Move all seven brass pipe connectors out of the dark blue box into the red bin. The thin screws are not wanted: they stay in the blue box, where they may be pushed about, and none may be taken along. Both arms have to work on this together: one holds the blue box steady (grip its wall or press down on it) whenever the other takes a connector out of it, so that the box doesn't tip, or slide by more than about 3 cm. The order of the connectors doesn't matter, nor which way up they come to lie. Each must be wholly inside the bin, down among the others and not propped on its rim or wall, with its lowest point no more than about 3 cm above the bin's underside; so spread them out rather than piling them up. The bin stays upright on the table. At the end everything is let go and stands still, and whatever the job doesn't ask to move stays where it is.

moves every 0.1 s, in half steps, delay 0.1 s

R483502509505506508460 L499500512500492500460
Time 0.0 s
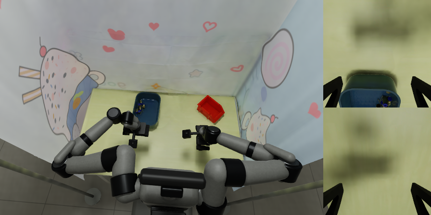C561 R555764345497600497505503600089e609677291 L468764354501600502400501508090e405707299

R467500521511512517460 L496502524500484500460
R438504533520522531460 L492504547500472502460
R419508536525530540467e503544510 L491506559498464502477e510486525
R409514539528534546483e501556512 L490506577498454500493e515484535
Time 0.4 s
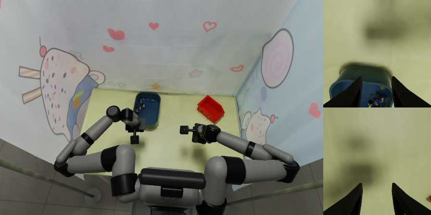C561 R546764351482598510518493598032e610683292 L468765361501600501400501493035e406709301

R400512550532534550495 L485496595502448502500
R396510554532536552500 L488498599504446502500
R395514546528536552500 L495506587500448500500e529510540
R397512546530536552500e469606510 L493510585498448500500e532500546
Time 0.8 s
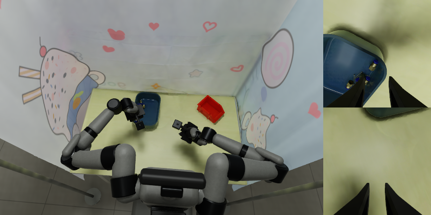C561 R527766361456581539546483587020e609699293 L465765379500600502410501457031e411710309

R398508550530538552500e454616506 L489498597502448502500
R397506548530536552500 L492494599502446502500
R394504550532536554500 L495502589500448500500e546498553
R405504547530536548500 L496506575500456500500e540482547
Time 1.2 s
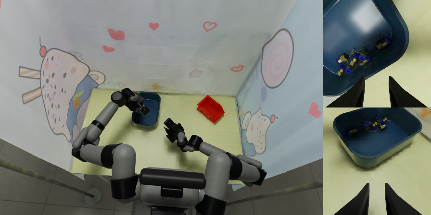C561 R506768372446550568572486568020e598724293 L463767397500600500434500425031e419712318

R413506539524534548500e360648429 L495496569502464500500
R434504523517524537500 L498494550502474500500
R460496521512516523500 L502500530500484500500
R485488517509508509500e458526481 L499500514500492500500e507476513
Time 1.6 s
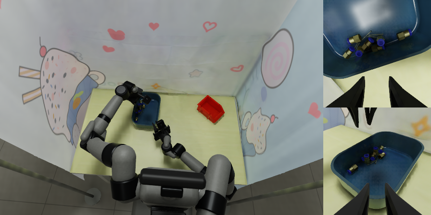C561 R491771379451524584586499551020e576750282 L463768409500600500453500412031e426710325

R499490510504504504500e477514484 L496498506e499472508
R502496502 L496494502
R502496502 L492500501
R502494504 L494502498
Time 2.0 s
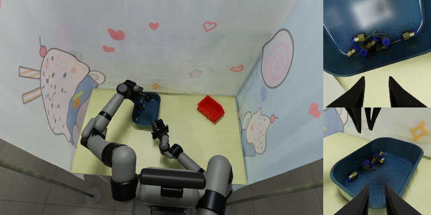C561 R490770380453521586588501548020e572752280 L464767411499600501455500411031e427708327

R502494504 L496504496
R502496502 L498502498
hold
hold
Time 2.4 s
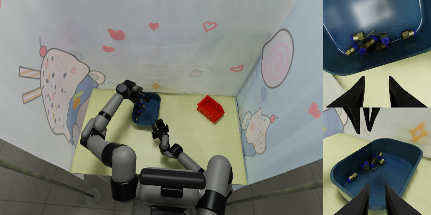C561 R490769380452520586587501548020e572752280 L463767411499600501455500411031e427708326

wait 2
R498518504 L505516490500488502500
R497536508 L511532481500474502500
R495542508500502500500e460520473 L520552468500464504500
R494532504e455524465 L519568462500454506500e508512495
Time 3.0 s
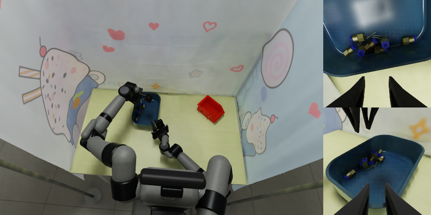C561 R490774382453521586587499548020e570753280 L464770409499600501469500405031e427709326

R492526495 L516564473500474504500e508502501
R495524492 L507544491
R504520496e474512470 L497522512
R504526494e467514460 L498528506
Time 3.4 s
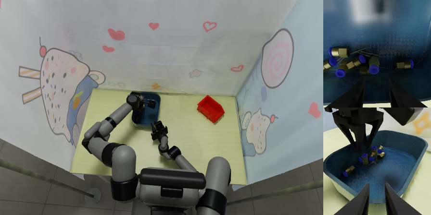C561 R489777382453519586588499548020e564756275 L466783404496600500484499401031e428712325

R501522490 L502518504
R499520490 L502506502e504496504
R499520490 L500496506e502492506
R499520490 L502494504
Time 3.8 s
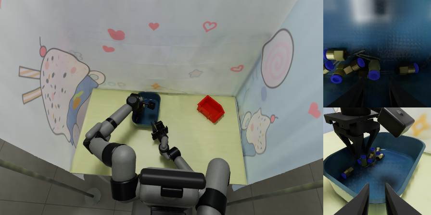C561 R490777382453517587588500547020e561757271 L466786404496600500484499401031e429713325

R499520490 L502496504
R497520490 L502498502
R497518490
R499518490
R499518490
R497518490
R499518490
R499518490
R497518490
R499518490 L500506502500498504500
R499518490 L500512504500498506500
R497518490 L502518502
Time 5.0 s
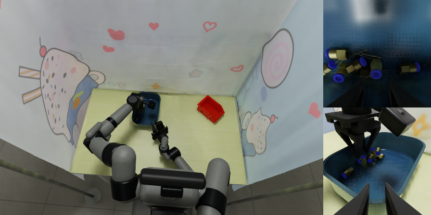C561 R490777382453517587588500547020e561757271 L466786405495600501484500401031e429712326

R497518490 L502520500
R499518490 L498520500
R499518490 L498520498
R499518490 L500516496e502496502
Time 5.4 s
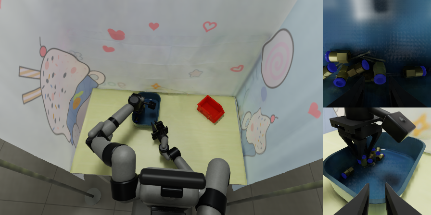C561 R490777382453517587588500547020e561757271 L466789406494600501485500401031e431713327

R499518490 L500512494e502494502
R499518490 L502504494
R497518490
R499518490
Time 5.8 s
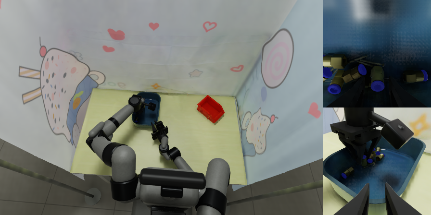C561 R490777382453517587588500547020e561757271 L466791405494600501484500401031e431713327

R499518490
R497518490
R497518490
R499518490
R499518490
R497518490
R497518490
R499518490
R499518490 L500502500500500500470
R497518490 L500502500500500500470
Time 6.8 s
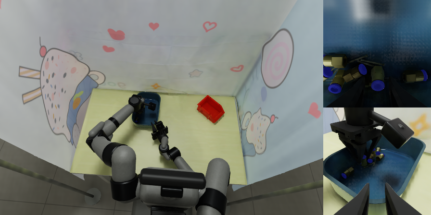C561 R490777382453517587588500547020e561757271 L466791405494600501485500401024e431713327

R499518490 L500500500500500500485
R499518490 L500500500500500500485
R499518490 L500500500500500500485
R497518490 L500486500
R499518490 L500470500
R499518490 L502452502
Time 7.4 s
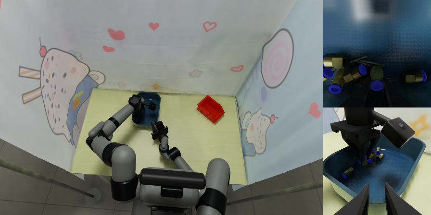C561 R490777382453517587588500547020e561757271 L467790405494600501485500401016e431712327

R499518490 L500440504
R499518490 L526428502502504498490
R497518490 L550420498504508496490
R497518490 L590442497508518495490e515468519
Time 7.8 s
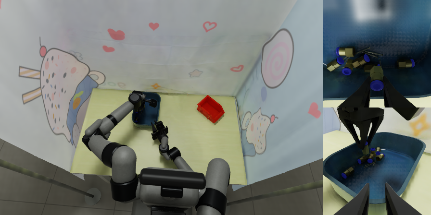C561 R490777382453517587588500547020e561757271 L470778405495600502483501401016e429708327

R499518490 L622468497510528495490e536484527
R499518490 L642484495510530495490
R497518490 L642486497512530495490
R499518492 L642486499517530493490
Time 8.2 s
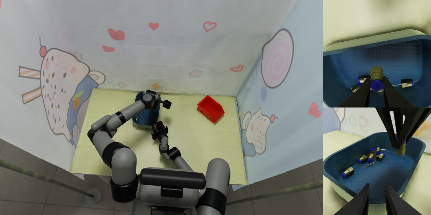C561 R490777382453517587588500547020e561757271 L494773402499600506466506406016e436706332

R499518490 L641484501523528492490
R497518490 L640488497525530492490
R497518490 L642490495525530490490
R499518490 L640488497527530490490
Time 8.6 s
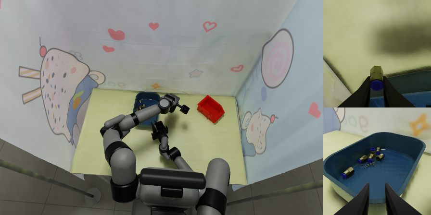C561 R490777382453517587588500547020e561757271 L522771401507597521449522417016e448710336

R499518490 L640492493525530490490
R497518490 L644494489523530490490
R497518490 L642492493525528490490
R499518490 L646490491525530490490
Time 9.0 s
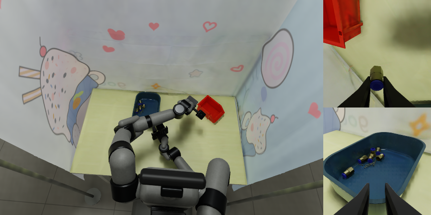C561 R490777382453517587588500547020e561757271 L549770401519591536436539434016e462713337

R499518490 L645490487525530490490
R497518490 L635490488523528490490
R499518490 L625490488521526490490
R499518490 L590492491515518493490
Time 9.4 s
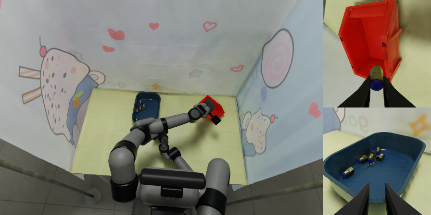C561 R490777382453517587588500547020e561757271 L576769400533583546428553455016e479714337

R499518492 L564492491510514495490
R499518492 L532494496506508500490
R499518490 L508500499e508508495
R497518490 Le502510496
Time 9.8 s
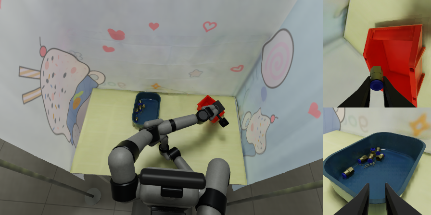C561 R490777382453517587588500547020e561757271 L587768398539579548426558465016e488713335

R499518490
R499518490 L502496502
R499518492 L502494504
R499518492 L498498504
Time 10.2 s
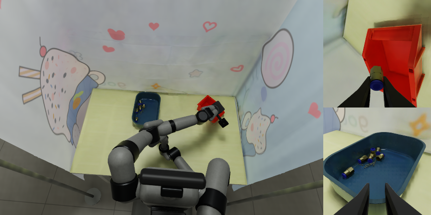C561 R490777382453517587588500547020e561757271 L587768398539579548426558465016e488714335

R497518490
R499518490
R499518490
R497518490
R497518490
R499518490
R499518490 L504518504
R497518490 L509534507502500498490
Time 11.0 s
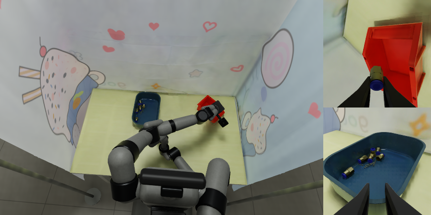C561 R490777382453517587588500547020e561757271 L587769399538579548426557465016e489714335

R499518490 L513552507504500496490
R499518490 L519558509504500494490
R497518492 L521546510
R499518492 L525528508
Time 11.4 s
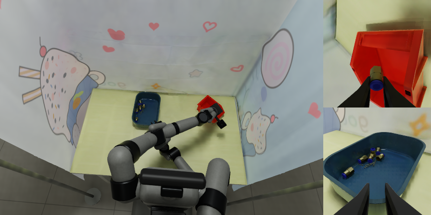C561 R490777382453517587588500547020e561757271 L588780402539577550427559465016e496714332

R499518490 L527512508
R499518490 L526508504
R497518490 L526508498e521534482
R499518490 L520516496e514552475
